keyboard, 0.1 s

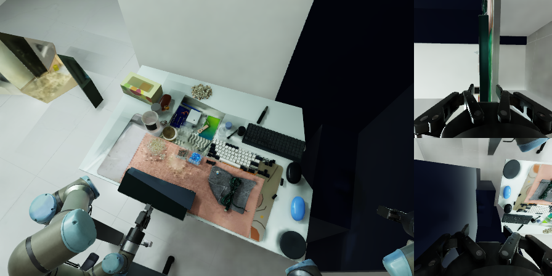R 619 866 179, 19 88 44, -94 4 33, 88. L -282 1281 290, 37 0 93, -1 100 0, 60. Camera 1307, 0 88 47, 100 0 0

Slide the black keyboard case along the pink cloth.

L> a2 s5 x1
